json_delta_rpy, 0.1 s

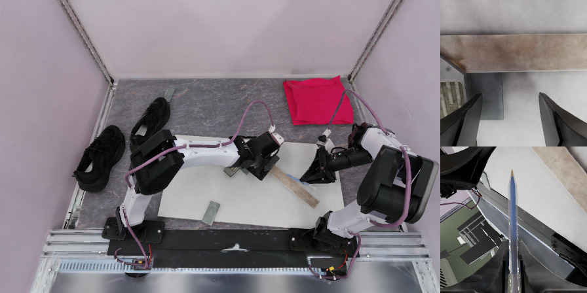R 172 -247 116, -3 77 -64, -22 -62 -75, 9. L 241 -102 36, 39 -35 -85, -65 -76 1, 60. Camera -139 -13 851, 49 5 -87, 6 -100 -3

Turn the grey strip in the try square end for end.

{"right": {"position": {"x": 0.4, "y": 0.0, "z": 0.0}, "rotation": {"roll": -0.3, "pitch": -0.3, "yaw": 0.0}, "grip": 0.00}, "left": {"position": {"x": 2.1, "y": 0.7, "z": 1.7}, "rotation": {"roll": -0.4, "pitch": -0.1, "yaw": 0.2}, "grip": 0.75}}
